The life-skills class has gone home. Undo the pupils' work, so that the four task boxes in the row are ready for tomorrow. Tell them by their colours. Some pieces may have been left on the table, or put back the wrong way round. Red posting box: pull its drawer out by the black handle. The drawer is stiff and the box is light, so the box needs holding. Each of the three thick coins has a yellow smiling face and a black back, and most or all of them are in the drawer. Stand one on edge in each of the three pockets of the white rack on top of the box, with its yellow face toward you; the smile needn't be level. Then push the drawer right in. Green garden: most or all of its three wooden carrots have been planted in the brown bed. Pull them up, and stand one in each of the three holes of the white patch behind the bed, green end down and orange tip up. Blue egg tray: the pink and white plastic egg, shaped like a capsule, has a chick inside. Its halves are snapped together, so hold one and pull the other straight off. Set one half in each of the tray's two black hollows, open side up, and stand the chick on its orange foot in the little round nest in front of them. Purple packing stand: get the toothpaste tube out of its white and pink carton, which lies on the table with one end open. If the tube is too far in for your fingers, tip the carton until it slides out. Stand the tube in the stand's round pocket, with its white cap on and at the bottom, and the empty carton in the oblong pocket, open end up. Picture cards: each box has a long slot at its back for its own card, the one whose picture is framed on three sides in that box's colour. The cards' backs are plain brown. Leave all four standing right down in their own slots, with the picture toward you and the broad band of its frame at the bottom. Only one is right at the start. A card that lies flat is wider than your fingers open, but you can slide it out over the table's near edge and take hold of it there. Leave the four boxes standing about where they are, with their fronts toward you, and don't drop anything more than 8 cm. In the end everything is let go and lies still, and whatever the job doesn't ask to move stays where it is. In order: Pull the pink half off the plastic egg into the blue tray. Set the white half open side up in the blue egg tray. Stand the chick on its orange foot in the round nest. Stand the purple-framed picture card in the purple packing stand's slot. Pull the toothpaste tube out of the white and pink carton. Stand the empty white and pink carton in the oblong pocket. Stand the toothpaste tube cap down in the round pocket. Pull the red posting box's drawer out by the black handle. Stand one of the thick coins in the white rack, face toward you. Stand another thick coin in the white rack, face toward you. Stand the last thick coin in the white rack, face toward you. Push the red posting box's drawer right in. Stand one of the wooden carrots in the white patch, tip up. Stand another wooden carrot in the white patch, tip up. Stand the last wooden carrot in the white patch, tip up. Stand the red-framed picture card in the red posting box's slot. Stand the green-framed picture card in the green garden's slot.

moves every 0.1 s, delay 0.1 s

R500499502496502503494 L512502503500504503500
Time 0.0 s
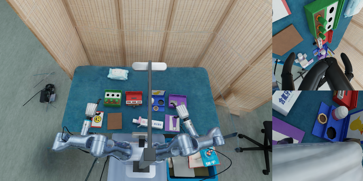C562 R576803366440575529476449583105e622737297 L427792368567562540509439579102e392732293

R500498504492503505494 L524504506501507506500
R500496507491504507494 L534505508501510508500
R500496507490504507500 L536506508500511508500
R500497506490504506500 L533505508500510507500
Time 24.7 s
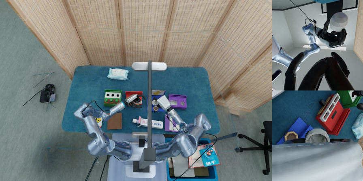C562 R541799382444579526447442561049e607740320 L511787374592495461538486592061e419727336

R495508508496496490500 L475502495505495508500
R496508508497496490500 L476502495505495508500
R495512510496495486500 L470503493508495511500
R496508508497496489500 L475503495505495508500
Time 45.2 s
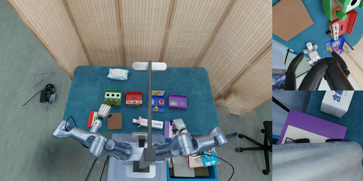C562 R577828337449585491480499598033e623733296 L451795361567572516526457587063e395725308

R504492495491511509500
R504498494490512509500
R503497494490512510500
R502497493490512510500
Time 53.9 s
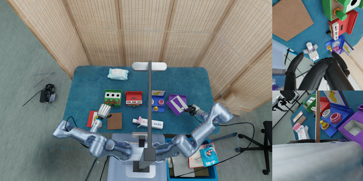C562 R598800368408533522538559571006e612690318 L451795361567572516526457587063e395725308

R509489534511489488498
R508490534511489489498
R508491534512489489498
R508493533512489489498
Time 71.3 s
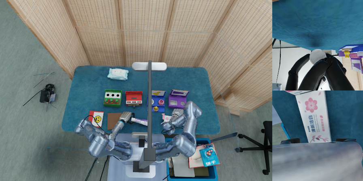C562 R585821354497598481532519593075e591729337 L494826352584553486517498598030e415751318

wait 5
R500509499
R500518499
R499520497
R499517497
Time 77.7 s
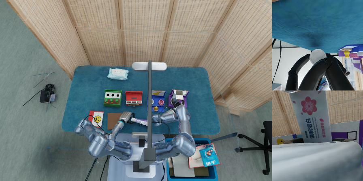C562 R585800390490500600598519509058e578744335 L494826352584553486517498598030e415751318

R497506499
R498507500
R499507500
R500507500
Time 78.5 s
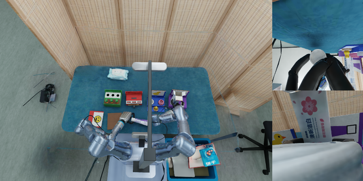C562 R584805390492501600598519508058e575746335 L494826352584553486517498598030e415751318

R499506500
R499507500
R500506500
R500506500
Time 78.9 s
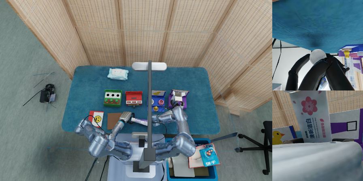C562 R584808390492502600598519508058e574747335 L494826352584553486517498598030e415751318

R500507500
R500507499
R500507499
R500507500
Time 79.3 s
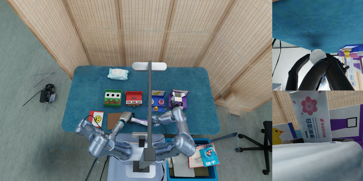C562 R584810390492502600598519508058e573748334 L494826352584553486517498598030e415751318

R500506500
R500503500
Re496498502
Re496498502
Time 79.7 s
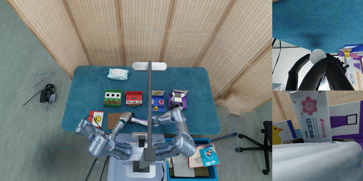C562 R584812390492501600598520508058e572749333 L494826352584553486517498598030e415751318

hold
hold
hold
hold
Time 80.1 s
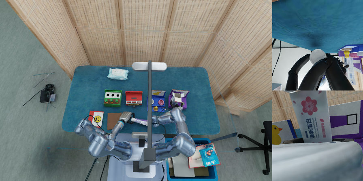C562 R584812390491502600598519508058e572749334 L494826352584553486517498598030e415751318

R500500500500500500524
R500500500500500500524
R500500500500500500511
hold
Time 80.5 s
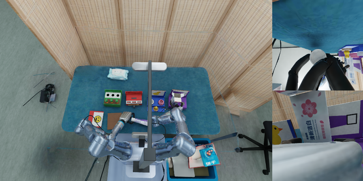C562 R584812390492502600598520508069e572749334 L494826352584553486517498598030e415751318

hold
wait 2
R501494489 L509495506500500495490
R502489478 L518491512500499490490
R506487477499498500500 L525487518500499488490
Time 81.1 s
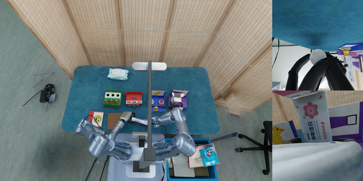C562 R584810387491501600598520508070e573748334 L496825354587548487516497599030e415751319

R507486481498495500500 L528486518499499486490
R507487486498495500500 L524487516499499488490
R508492496497492502496 L524488515499499488490
R510494505497488504500 L527487517499499486490
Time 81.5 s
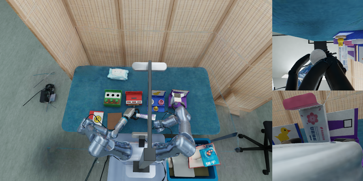C562 R586805380483504598596522516070e582743335 L507819362595528489512497599030e419753320

R511494507497490503500e522473506 L524488516500500488490
R510496502497490504500e520475503 L524488516500499489490
R508497499496488505500 L527487517499499487490
R509498498496490504500 L526487515499499488490
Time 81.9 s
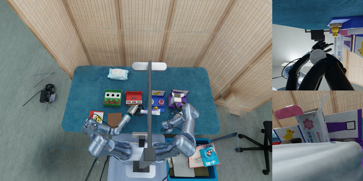C562 R590803382469506595592528529070e590735336 L516815368599512491510496599030e423755321

R499498491498489505500 L525488515500499488490
R489499483500487507500 L527487517499499486490
R490500483499490505500 L523490514500500490490
R484499484499489505494 L519491511500499492490
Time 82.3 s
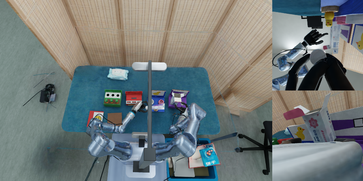C562 R588803377452505587582537543070e597729334 L527809375599492493507496600030e431759322

R476497484500485508494 L518491511499499491490
R471500483501483508500 L512494506500500495490
R469501485501484508500 L504498502e506497506
R465504489503485509500e505513492 Le504496507
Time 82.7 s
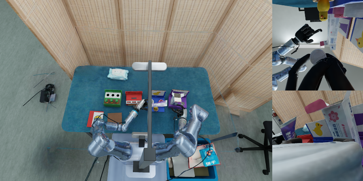C562 R577802371434497575566544561066e600730332 L532807378599485494506496600030e435760323

R465506493506486509500e503520490
R477505496504492506500
R476505498506492505493
R471504501510491506493
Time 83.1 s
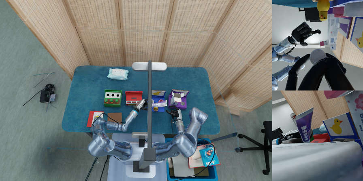C562 R566803370424484563552544573062e600736329 L532807378599485493506496600030e436759324

R477504499507493504500
R482502500506495502500
R482500502507495502500 Le504496506
R480500501506495503500 Le505496507
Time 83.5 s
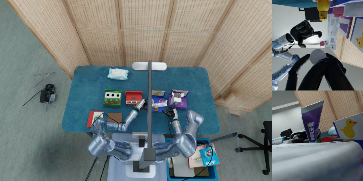C562 R558804370420476555543539581059e597742328 L532807378599485493506496600030e436759324

R485500501505497503500
R488499502503498502500
R491498503
R492497504
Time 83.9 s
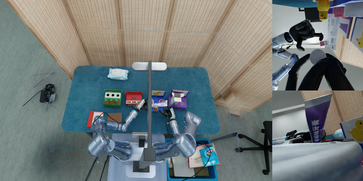C562 R552804371418470549539535585059e594746327 L532807378599485493506496600030e436758325

R493498503
R493498503e501500500
R493498503
R495498503 Le504497505
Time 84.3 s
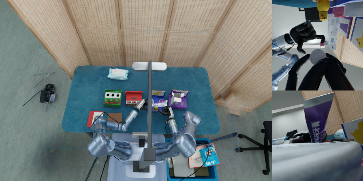C562 R549803373418470549538535585059e593745328 L532807378599485493506496600030e437758326

R497499501 Le504497505
hold
hold
hold
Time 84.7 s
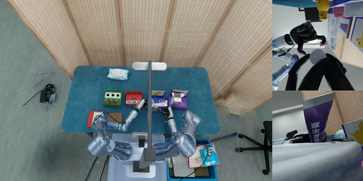C562 R548803373418470549538536585059e593745329 L532807378599485493506496600030e437757327

R494498503
R490496505499501502500
R489495506499500503500
R492498504
R495498504
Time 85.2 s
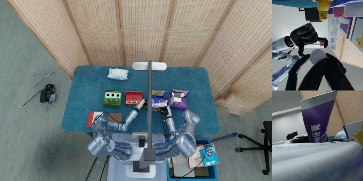C562 R545802375419469550538537585059e592745330 L532807378599485493506496600030e437757327

R495498503
R494497503
R494498504
R495498503
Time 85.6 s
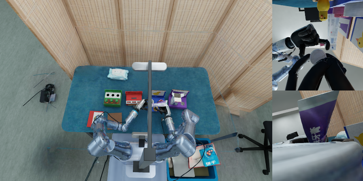C562 R543801376419469550538537585059e591744331 L532807378599485493506496600030e437757327

R497499501
hold
R500500500499501501464
R500500500499501501464
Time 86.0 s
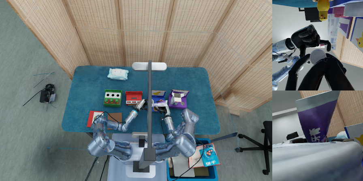C562 R542800377419469550538537585046e590744331 L532807378599485493506496600030e437757327

R500500500500500500492
R500501500500500500494
R500500500500500500494
R501500500500500500494
R501500500500500500504
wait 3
L500500499500500500525
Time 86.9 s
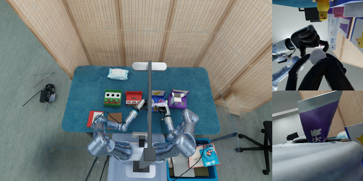C562 R542800377419469550538538585032e590744331 L532807378599485493506496600030e437757327

L500500499500500500525
L500501500500500500512
hold
hold
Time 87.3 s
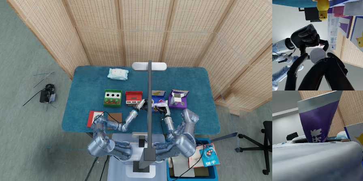C562 R542801377419469550538538584031e590744331 L532807378599485493506495600043e437757327

hold
hold
R511501494501502495500 L490492499
R523502489502504491500 L480483500
R532503486501506489500 L472481501502499502500
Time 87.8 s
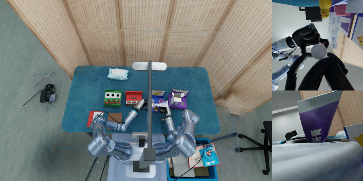C562 R545800375419472551541535584031e591744330 L530804377599484493507496600044e435756327

R533502486501506489500 L471485499503499504500
R534501487501505489500 L470487498503499505500
R522500492500503493500 L481492500502499504500
R523499494499503492500e515494494 L481496498503499506500
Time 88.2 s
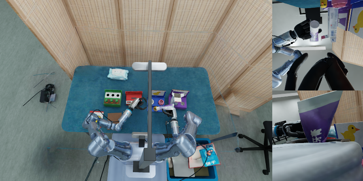C562 R558801370419484557552526581031e596744327 L518798377599491494505492600044e423749328

R529498493498503490500e519489493 L477498494504500509500
R537497493498504489500 L470498495506499510500
R523498496498502493500 L481499497504499506500
R524498498497500492500 L482499496504499507500
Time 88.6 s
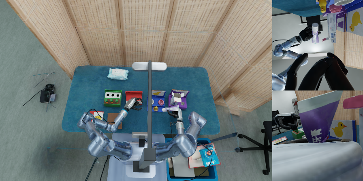C562 R569801367420496560558522579031e602741325 L510798375600502494506488599044e418745327

R530498499495499490500 L477498494505500510500
R537496500495499488500e518470499 L470497495506499510500
R523498500496499492500e513480497 L481498497504499506500
R524498503497498494500 L482498496504499507500
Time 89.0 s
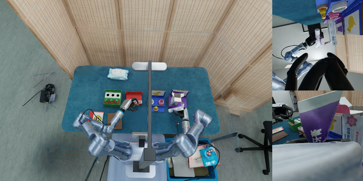C562 R580800367420510559560518578031e606732326 L501797373599514495508482598044e413741325

R529499506496496492500 L477498494505499509500
R537496509496495489500 L471498495506499510500
R523497506497496493500 L481499496504499507500
R522499511499495494500 L481498496504499507500
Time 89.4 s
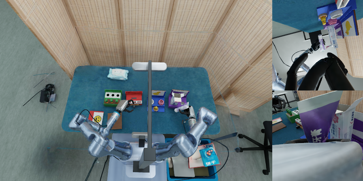C562 R592799369419522554558516580031e609722326 L492797371596527497509476597044e409737323

R525501517500492493500 L476498494505500510500
R532499521500490490500 L470498495506499511500
R518499512500494494500 L482498497504499506500
R511501517501493492500 L479498495505499508500
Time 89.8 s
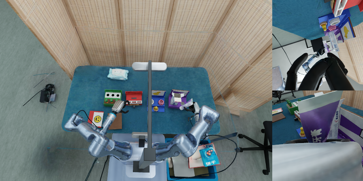C562 R602799375416530546551511585031e609716327 L483797369592539500512471595044e405734321

R509505525501490490500 L470497492507500512500
R509502525502491491500 L471498494505499510500
R502505522501493491500e496500504 L472498494506499510500
R498508524499492488500 L469497493507499512500
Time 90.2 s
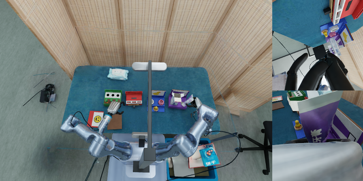C562 R606800384416541537542504591031e608716328 L473796366586551504516466593044e401730317

R495505522500494491500 L471498494506499511500
R497509512500497495500 L476498495505499509500
R499515503 L478498495505499508500
R499515501 L480498496504499507500
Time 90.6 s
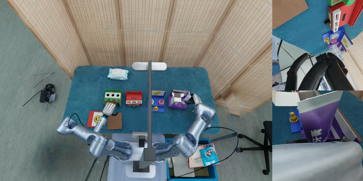C562 R605803390419550531535500594031e605717330 L462795363577563510520461590044e398728313

R500512501 L484499497503500506500
R500508502 L488499498503500505500
R500504501 L490499498503500505500
L491499498502500504500
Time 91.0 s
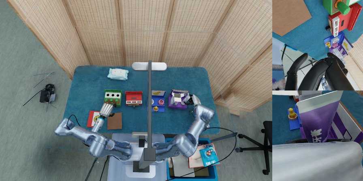C562 R605807391419550530535500594031e605721330 L456795362572568513523459588044e396726311

L491499499502499503500
L492499499502499503500
L492499499502500503500
L493499499502500503500
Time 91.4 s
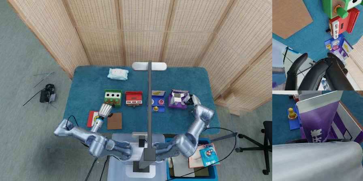C562 R605807391419550531535500594031e605721330 L453795361569571515525458587044e395726310

L495499500
hold
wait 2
R500503501500499499500
R499506501
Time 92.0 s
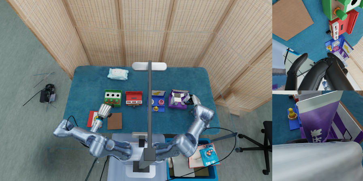C562 R605808391419550531535500594031e605722330 L452795361568572516525457587044e395726309

R499507499
R500508499
R501507500
R500508500
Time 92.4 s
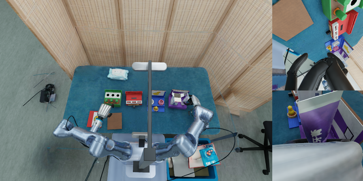C562 R605810391419551530535500594031e605724330 L452795361568572516525457587044e395726309

R500506500
R500506499
R500506500
R500507500
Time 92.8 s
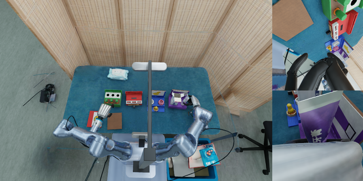C562 R605812391419551530535500594031e605726329 L452795361568572516525457587044e395725309

R500507500
R500507499
R500506499
R500506500
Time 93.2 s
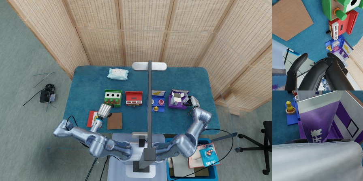C562 R605815391419551530535500594031e604729329 L452795361568572516525457587044e395725309

R500507500
R500507500
R500507499
R501507500
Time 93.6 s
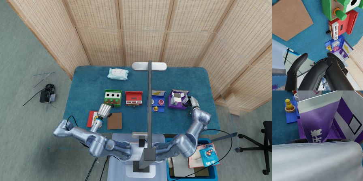C562 R605817391419551530535500594031e604731328 L452795361568572516525457587044e395725309

R500507500
R500504500
hold
hold
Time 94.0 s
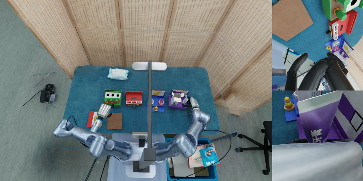C562 R605819391419551530535500594031e604733327 L452795361568572516525457587044e395725309

hold
hold
R500500499500500500523
R500500499500500500523
R500500500500500500512
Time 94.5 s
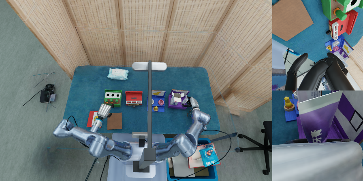C562 R605819391419550530535500594041e604733327 L452795361568572516525457587044e395725309

R500500500500500500505
hold
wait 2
R513499495 L505503502502503503500
R526499490 L510506504504506506500
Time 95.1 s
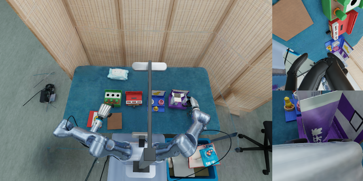C562 R606819391418549530535500594042e605733326 L452795361566573516527457586044e396726310

R529487489501499497500 L516508506506508509500
R522476491502497496500 L518510508507509511500
R514477496502497498500 L515507506505507506500
R503477497502497497496 L513505505504506505496
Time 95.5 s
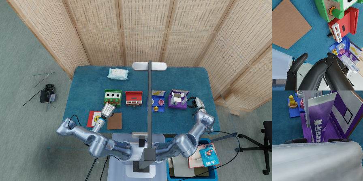C562 R616812387419551529533497595042e609729325 L457799364558580516542454578044e398730313

R494470498502495496500 L513506506505506507500
R492462502504495496500 L515507506505507507500
R496473502503497497500 L511505504503505505500
R492476499502496496500 L511504504504505505500
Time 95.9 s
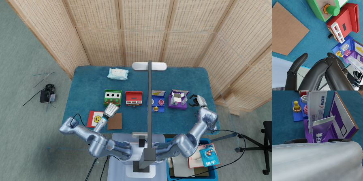C562 R614800387421555527527492596042e609719326 L461801366551584517553454572044e401732316

R488471497502494494500 L513506506505506507500
R486463499504494494500 L515507506505507508500
R491475499503496496500e501476499 L511504504503505505500
R487478498502496496500e499477498 L510505504503505505500
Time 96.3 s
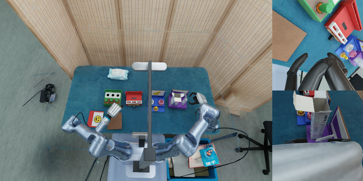C562 R609790386423560524520487597042e608710328 L465803367544588519562455565044e403734318

R482475495502494493500 L512506506505506507500
R478469496503493492500 L515507506505507507500
R486478498502495495500 L511505504503505504500
R482483496503495495500 L511505504504505505495
